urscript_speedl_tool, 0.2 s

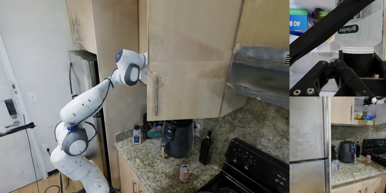R 145 240 962, 80 35 50, -53 0 85, 48. Camera 1048, 0 40 92, 100 0 0

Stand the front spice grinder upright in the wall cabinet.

speedl(in_tool([-0.038, -0.011, 0.096, 0.00, 0.00, 0.00]), a=5)
rq_move(234)
